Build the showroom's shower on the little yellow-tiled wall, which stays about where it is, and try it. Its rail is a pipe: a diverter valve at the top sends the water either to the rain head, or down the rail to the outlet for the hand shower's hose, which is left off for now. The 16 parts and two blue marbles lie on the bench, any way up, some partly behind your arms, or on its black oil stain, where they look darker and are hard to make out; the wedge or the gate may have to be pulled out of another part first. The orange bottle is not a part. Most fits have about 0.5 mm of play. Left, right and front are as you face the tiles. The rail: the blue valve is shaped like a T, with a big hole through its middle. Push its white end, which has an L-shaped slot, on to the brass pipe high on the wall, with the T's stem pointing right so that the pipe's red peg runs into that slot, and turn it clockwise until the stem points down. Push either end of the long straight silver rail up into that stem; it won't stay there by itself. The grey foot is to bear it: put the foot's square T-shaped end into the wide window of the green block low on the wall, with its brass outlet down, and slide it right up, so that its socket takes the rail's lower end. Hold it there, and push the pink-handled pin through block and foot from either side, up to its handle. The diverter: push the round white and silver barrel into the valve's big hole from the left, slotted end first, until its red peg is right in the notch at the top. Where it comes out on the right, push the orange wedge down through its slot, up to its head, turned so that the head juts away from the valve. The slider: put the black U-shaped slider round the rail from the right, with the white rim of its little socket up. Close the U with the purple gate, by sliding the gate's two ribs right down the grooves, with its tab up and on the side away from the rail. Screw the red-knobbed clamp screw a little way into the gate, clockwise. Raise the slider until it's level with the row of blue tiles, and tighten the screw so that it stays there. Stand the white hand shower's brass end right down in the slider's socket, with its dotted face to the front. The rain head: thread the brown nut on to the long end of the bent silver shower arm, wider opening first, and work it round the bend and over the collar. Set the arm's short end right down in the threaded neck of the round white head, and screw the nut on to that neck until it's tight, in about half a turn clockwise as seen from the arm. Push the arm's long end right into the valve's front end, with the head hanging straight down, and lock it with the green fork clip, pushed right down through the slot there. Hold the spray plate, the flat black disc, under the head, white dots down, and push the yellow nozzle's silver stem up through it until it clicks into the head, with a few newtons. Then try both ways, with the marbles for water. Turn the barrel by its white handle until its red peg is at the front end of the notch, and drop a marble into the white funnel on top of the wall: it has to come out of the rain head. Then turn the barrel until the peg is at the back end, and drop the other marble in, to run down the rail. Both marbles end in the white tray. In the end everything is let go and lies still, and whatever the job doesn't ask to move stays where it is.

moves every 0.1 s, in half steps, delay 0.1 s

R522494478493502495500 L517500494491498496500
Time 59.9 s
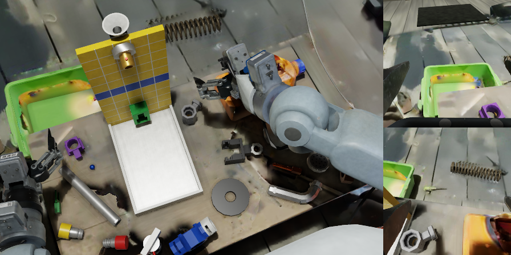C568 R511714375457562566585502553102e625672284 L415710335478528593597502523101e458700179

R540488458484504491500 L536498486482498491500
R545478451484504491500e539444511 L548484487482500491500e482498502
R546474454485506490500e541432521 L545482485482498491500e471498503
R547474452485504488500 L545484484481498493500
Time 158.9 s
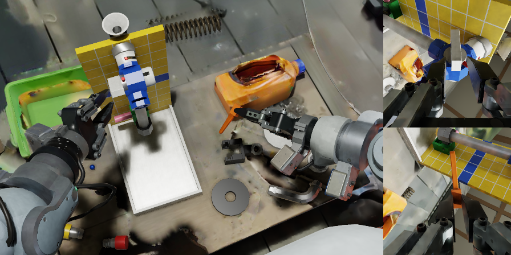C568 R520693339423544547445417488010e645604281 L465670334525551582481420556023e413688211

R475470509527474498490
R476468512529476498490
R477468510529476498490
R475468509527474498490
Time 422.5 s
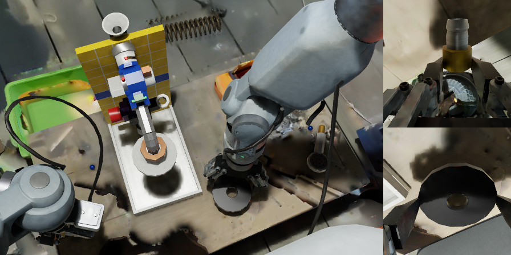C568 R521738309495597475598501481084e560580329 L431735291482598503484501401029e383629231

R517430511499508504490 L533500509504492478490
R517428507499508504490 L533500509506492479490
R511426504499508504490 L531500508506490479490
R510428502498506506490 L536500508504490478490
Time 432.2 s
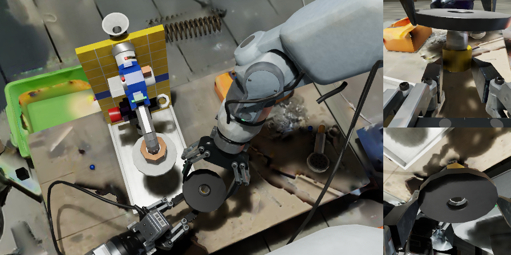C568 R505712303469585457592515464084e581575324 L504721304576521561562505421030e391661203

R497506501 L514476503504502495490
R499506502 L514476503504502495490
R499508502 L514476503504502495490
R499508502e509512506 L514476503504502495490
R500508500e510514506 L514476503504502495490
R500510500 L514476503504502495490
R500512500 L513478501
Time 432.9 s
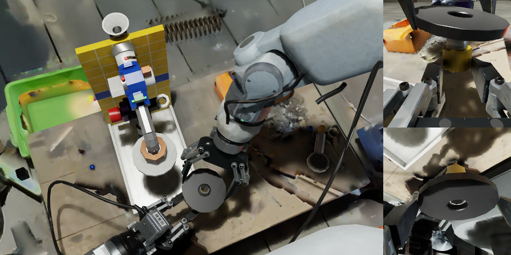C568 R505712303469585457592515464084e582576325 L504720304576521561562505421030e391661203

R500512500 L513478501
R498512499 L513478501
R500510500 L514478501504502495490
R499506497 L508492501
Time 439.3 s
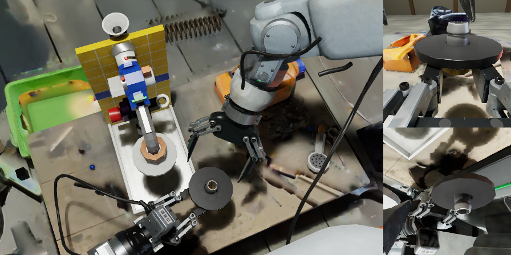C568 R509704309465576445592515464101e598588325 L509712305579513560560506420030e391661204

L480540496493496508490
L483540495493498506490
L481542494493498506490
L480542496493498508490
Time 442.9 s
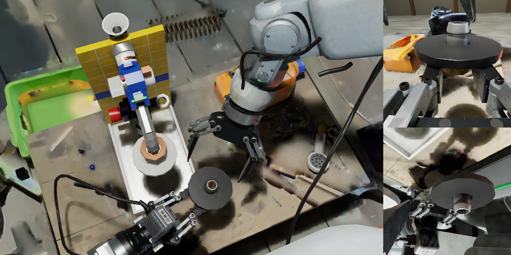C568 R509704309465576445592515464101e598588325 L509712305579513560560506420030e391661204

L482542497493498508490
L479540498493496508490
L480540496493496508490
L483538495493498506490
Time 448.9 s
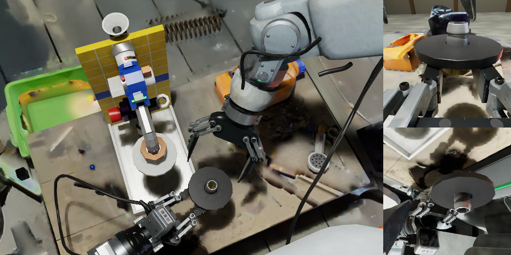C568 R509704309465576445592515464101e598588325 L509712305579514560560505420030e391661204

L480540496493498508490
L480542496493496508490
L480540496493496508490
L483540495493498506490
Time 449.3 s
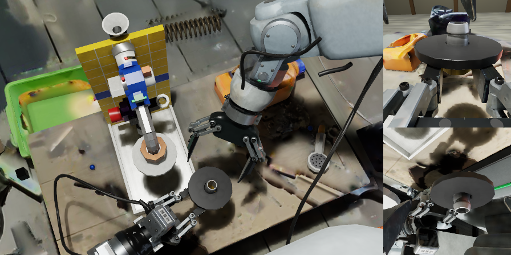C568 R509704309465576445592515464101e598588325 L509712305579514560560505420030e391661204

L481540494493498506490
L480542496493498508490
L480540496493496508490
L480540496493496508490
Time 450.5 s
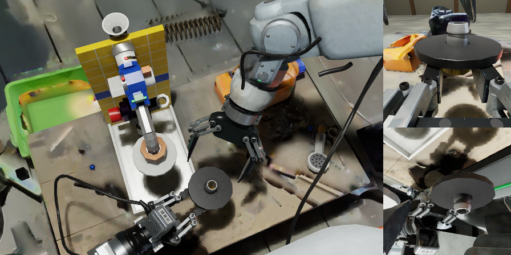C568 R509704309465576445592515464101e598588325 L509712305579513560560505420030e391661204

L480540496493496508490
L480540496493496506490
L481540494493498506490
L480542496493498508490
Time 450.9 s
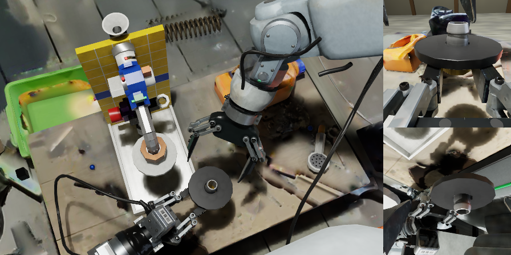C568 R509704309465576445592515464101e598588325 L509711305579513560560505420030e391661204

L480542496493498508490
L480542496493498508490
L479540498493496508490
L479540498493496508490
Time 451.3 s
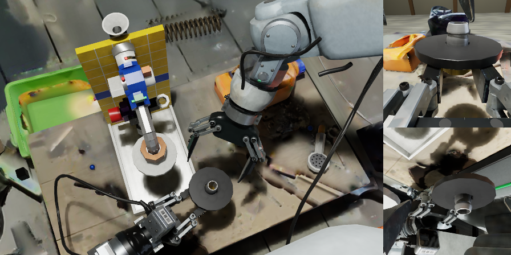C568 R509704309465576445592515464101e598588325 L509712305579513560560505420030e391661204

L480540496493498506490
L480540496493498506490
L479542498493496508490
L480540496493496508490
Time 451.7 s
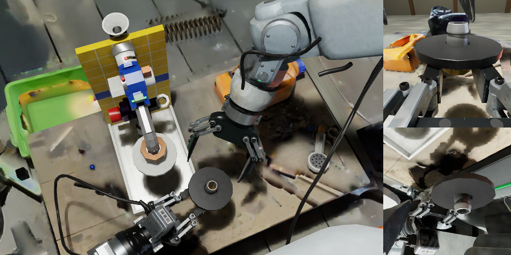C568 R509704309465576445592515464101e598588325 L509712305579513560560505420030e391661204

L483540495493498508490
L483540495493498506490
L480540496493498506490
L480540496493498508490
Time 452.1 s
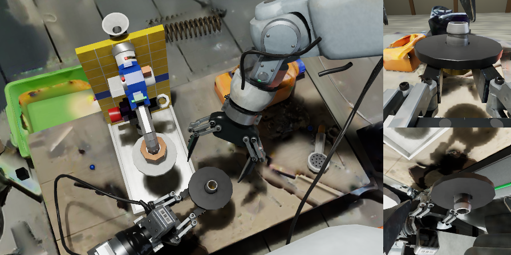C568 R509704309465576445592515464101e598588325 L509712305579513560560505420030e391661204

L480540496493496508490
L482540497493496506490
L481540494493498506490
L481540494493498508490
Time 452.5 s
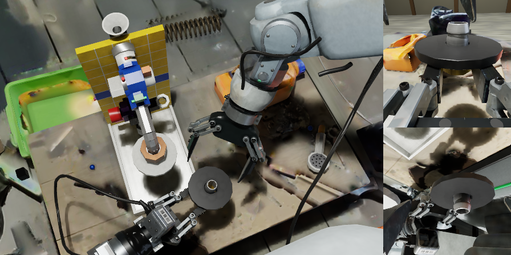C568 R509704309465576445592515464101e598588325 L509712305579513560560505420030e391661204

L480542496493498508490
L479540498493496508490
L479540498493496508490
L480540496493498506490
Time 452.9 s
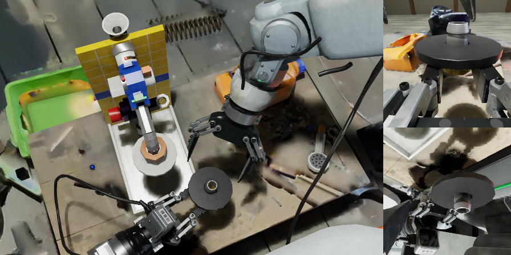C568 R509704309465576445592515464101e598588325 L509712305579514560560505420030e391661204

L483538495493498506490
L480540496493496508490
L479540498493496508490
L483540495493498508490
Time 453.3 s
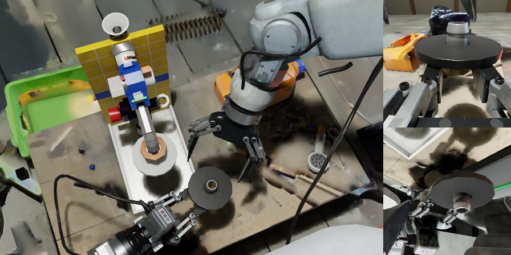C568 R509704309465576445592515464101e598588325 L509712305579513560560505420030e391661204

L481540494493498508490
L480540496493498506490
L480538496493498506490
L479542498493496508490
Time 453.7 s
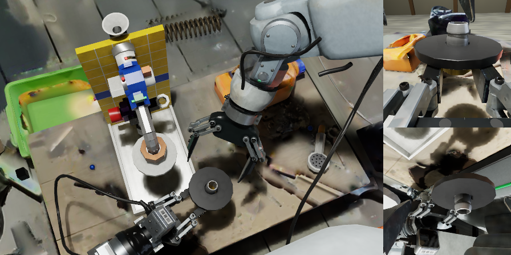C568 R509704309465576445592515464101e598588325 L509712305579513560560505420030e391661204

L480540496493496508490
L480540496493498508490
L483540495493498506490
L480540496493498506490
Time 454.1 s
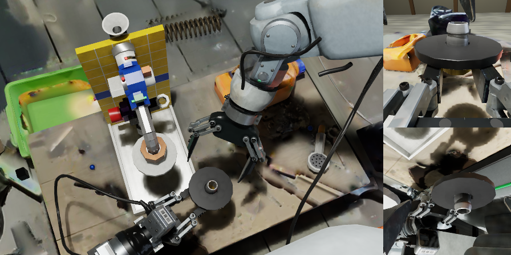C568 R509704309465576445592515464101e598588325 L509712305579513560560505420030e391661204

L479542498493496508490
L480542496493496508490
L481540494493498508490
L483538495493498506490
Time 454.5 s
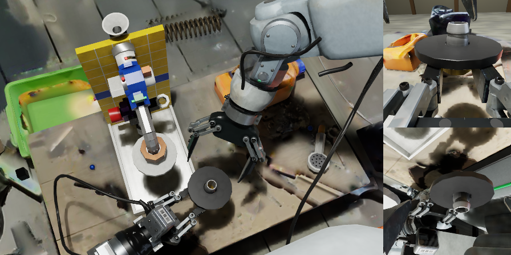C568 R509704309465576445592515464101e598588325 L509712305578514560560506420030e391661204

L483538495493498506490
L480540496493498508490
L480540496493496508490
L479540498493496506490
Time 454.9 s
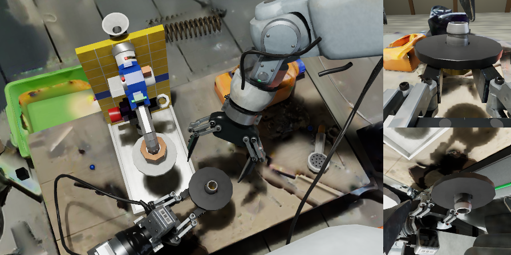C568 R509704309465576445592515464101e598588325 L509712305579514560560506420030e391661204

L481540494493498506490
L481542494493498508490
L480542496493498508490
L480540496493496508490
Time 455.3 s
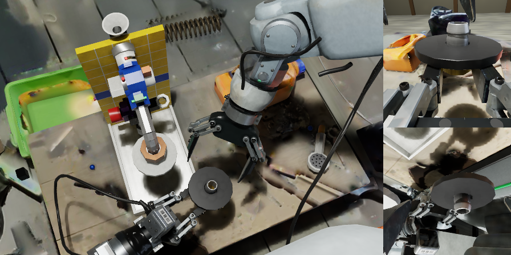C568 R509704309465576445592515464101e598588325 L509712305579513560560506420030e391661204

L480540496493496508490
L483540495493498506490
L481540494493498506490
L480542496493498508490
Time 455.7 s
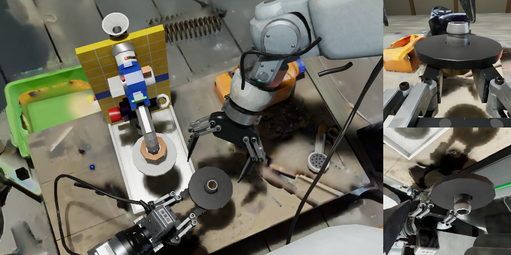C568 R509704309465576445592515464101e598588325 L509711305579513560560506420030e391661204

L480542496493498508490
L480542496493496508490
L480540496493496508490
L481540494493498508490
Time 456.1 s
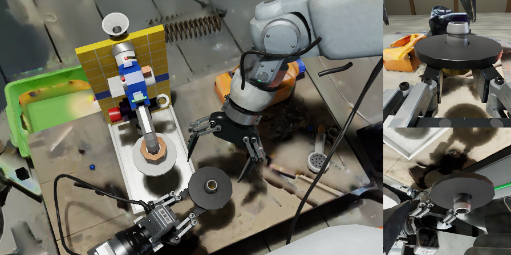C568 R509704309465576445592515464101e598588325 L509712305579513560560506420030e391661204

L481540494493498506490
L480540496493498506490
L480542496493496508490
L480542496493496508490
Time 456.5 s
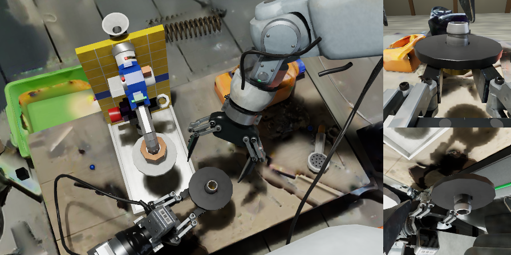C568 R509704309465576445592515464101e598588325 L509712305579513560560506420030e391661204

L483540495493498508490
L483540495493498508490
L480540496493498506490
L480538496493498506490
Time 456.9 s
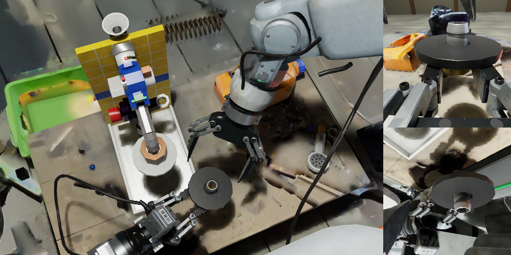C568 R509704309465576445592515464101e598588325 L509712305579513560560506420029e391661204

L480542496493496508490
L480542496493496508490
L483540495493498506490
L483540495493498506490
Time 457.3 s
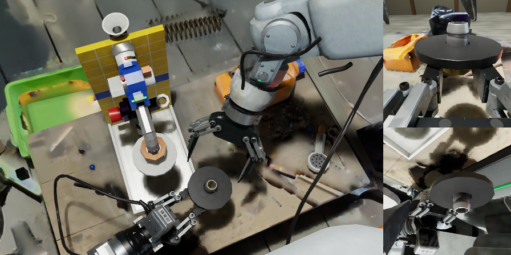C568 R509704309465576445592515464101e598588325 L509712305578513561560506420029e391661204

L480540496493498508490
L482540497493498508490
L482540497493496508490
L480540496493496506490
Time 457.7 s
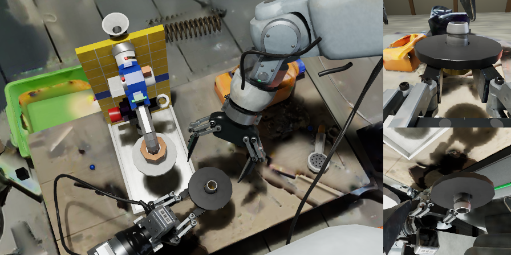C568 R509704309465576445592515464101e598588325 L509712305579514560560506420029e391661204

L483538495493498506490
L483540495493498508490
L480542496493498508490
L480540496493498506490
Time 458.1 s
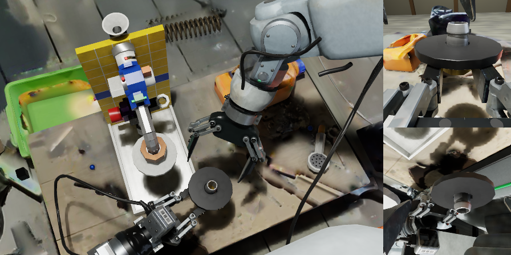C568 R509704309465576445592515464101e598588325 L509712305579513560560506420029e391661204

L480540496493498506490
L479542498493496508490
L482540497493496508490
L482540497493498508490
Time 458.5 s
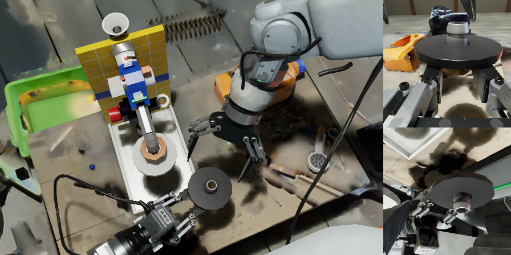C568 R509704309465576445592515464101e598588325 L509712305579513560560506420029e391661204

L483538495493498506490
L482538497493498506490
L480540496493496508490
L480542496493496508490
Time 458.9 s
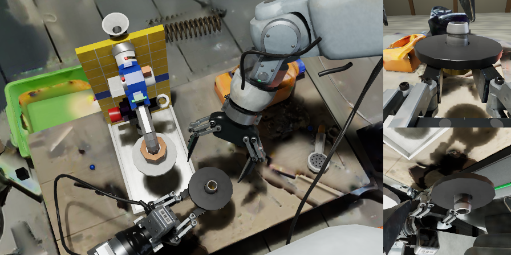C568 R509704309465576445592515464101e598588325 L509712305579513560560506420029e391661204

L483540495493498506490
L483540495493498506490
L480542496493498508490
L480540496491496507490
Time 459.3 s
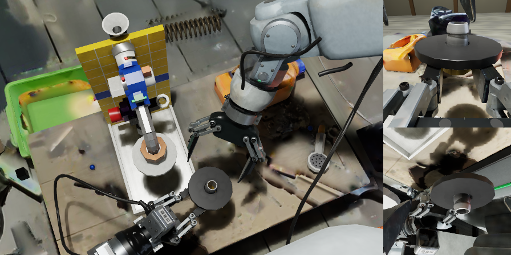C568 R509704309465576445592515464101e598588325 L509712305579513560560506420029e391661204

L480540496491496507490
L482538497493498506490
L480540496493498506490
L480542496493496508490
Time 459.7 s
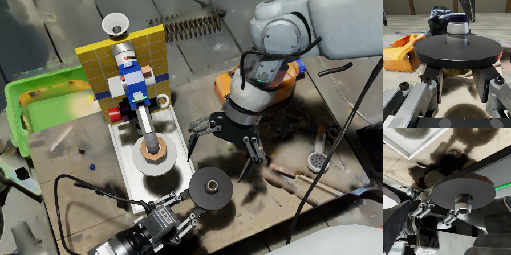C568 R509704309465576445592515464101e598588325 L509712305579513560560505420029e391661204

L480540496493496508490
L483540495493498506490
L481540494493498506490
L480542496493498508490
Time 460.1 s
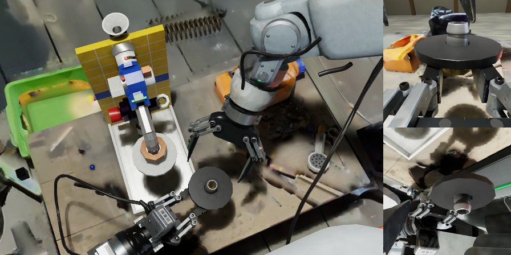C568 R509704309465576445592515464101e598588325 L509711305579513560560506420029e391661204

L480542496493498508490
L480542496493496508490
L480540496493496508490
L483540495493498506490
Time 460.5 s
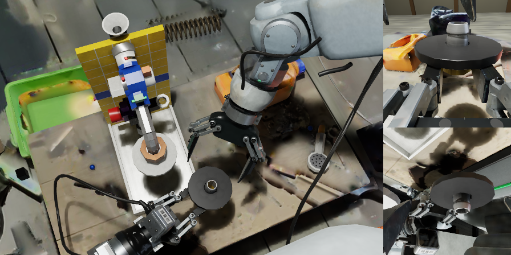C568 R509704309465576445592515464101e598588325 L509712305578513561560506420029e391661204

L483540495493498506490
L480542496493498508490
L480542496493498508490
L480540496493496508490
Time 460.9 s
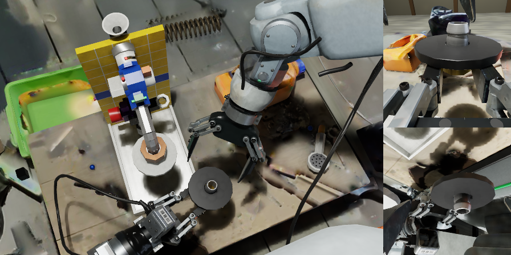C568 R509704309465576445592515464101e598588325 L509712305579513560560506420029e391661204

L480540496493496508490
L483540495493498506490
L481542494493498506490
L480542496493498508490
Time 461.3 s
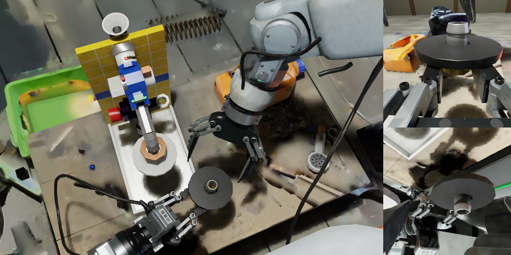C568 R509704309465576445592515464101e598588325 L509711305579513560560506420029e391661204

L480542496493498508490
L480540496493496508490
L480540496493496506490
L483540495493498506490
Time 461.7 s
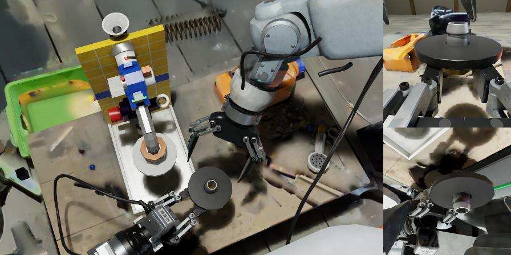C568 R509704309465576445592515464101e598588325 L509712305579513561560506420029e391661204

L483542495493498508490
L480542496493498508490
L482540497493498508490
L482538497493496508490
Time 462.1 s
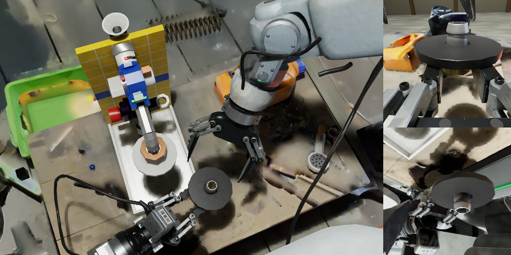C568 R509704309465576445592515464101e598588325 L509712305579513560560506420029e391661204

L480538496493496506490
L483538495493498506490
L481542494493498508490
L480544496493498508490
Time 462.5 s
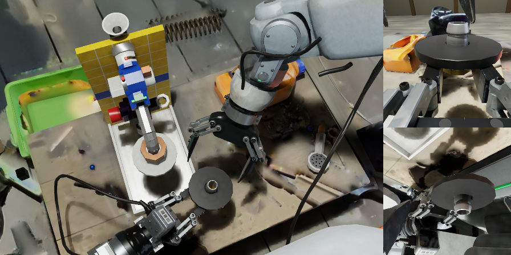C568 R509704309465576445592515464101e598588325 L509711305579513560560506420029e391661204

L480542496493498508490
L479542498493496508490
L479540498493496506490
L480540496493498506490
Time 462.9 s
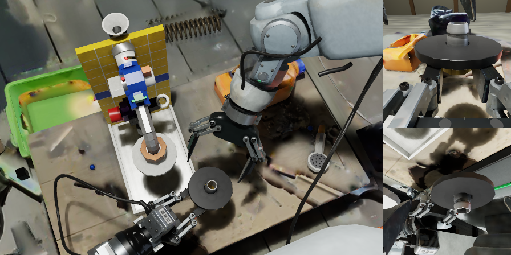C568 R509704309465576445592515464101e598588325 L509712305579513560560506420029e391661204

L481542494493498508490
L480542496493496508490
L480540496493496508490
L483540495493498506490
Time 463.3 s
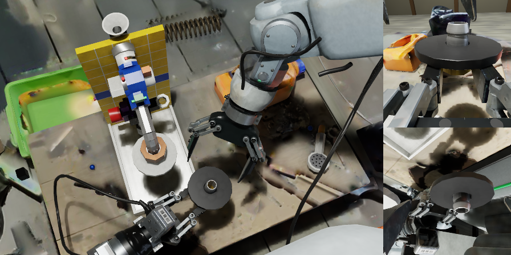C568 R509704309465576445592515464101e598588325 L509712305578513561560506421029e391661204

L483540495493498506490
L480542496493498508490
L482542497493498508490
L482540497493498508490
L482540497493496508490
